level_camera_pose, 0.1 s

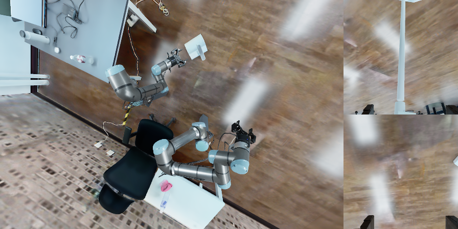R 257 850 -279, 24 88 42, -86 -1 51, 88. L -192 1162 209, 65 61 46, -50 -12 86, 88. Camera 1959, -25 93 -27, 97 26 0
R564713180524588542414499551088 L452791302565561546450488586088

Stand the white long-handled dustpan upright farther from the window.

L460799306569557545455485588088
